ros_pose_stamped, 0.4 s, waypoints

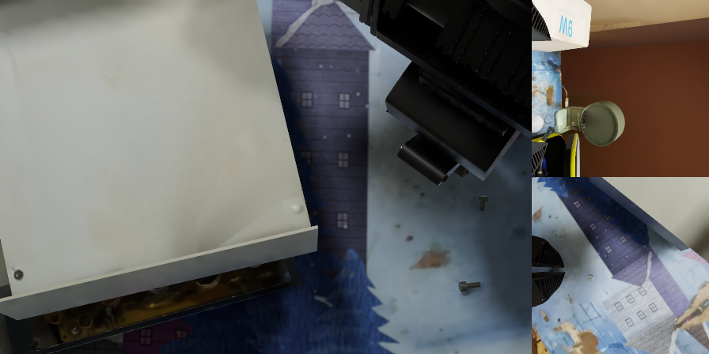R 319 -101 19, 0 -1 -100, 76 -65 0, 4. L 471 223 213, 95 -16 -28, -17 -99 0, 94. Camera 152 -18 854, 18 3 -98, -8 -100 -4
right_pose: {position: {x: 0.3188, y: -0.1014, z: 0.0191}, orientation: {x: 0.908, y: 0.420, z: -0.004, w: 0.003}}
right_gripper: {position: 0.0042}
left_pose: {position: {x: 0.4706, y: 0.2232, z: 0.2134}, orientation: {x: 0.796, y: -0.066, z: 0.599, w: 0.052}}
left_gripper: {position: 0.0944}

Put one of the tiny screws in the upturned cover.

right_pose: {position: {x: 0.3170, y: -0.0509, z: 0.1127}, orientation: {x: 0.953, y: 0.302, z: 0.003, w: 0.000}}
right_gripper: {position: 0.0000}
